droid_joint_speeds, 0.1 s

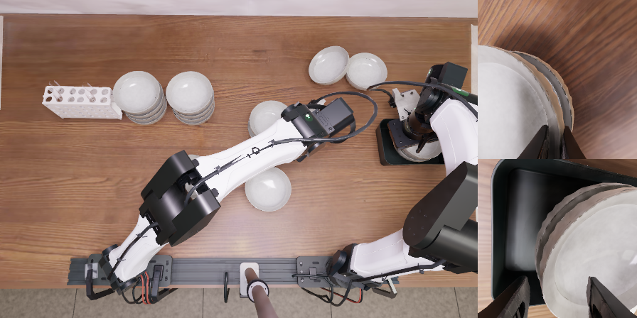R joints -24 102 72 -49 14 -36, 319 -428 89, 7 -29 -95, 20 -93 30, 39. L joints -56 131 112 -57 -20 -8, 327 -130 85, 41 2 -91, -64 -71 -30, 10. Camera 59 -4 785, 28 -1 -96, 1 -100 1

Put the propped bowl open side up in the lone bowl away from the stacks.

[0.00, 0.00, 0.00, 0.00, 0.00, 0.00, 0.60, 0.00, 0.00, 0.00, 0.00, 0.00, 0.00, 1.00]
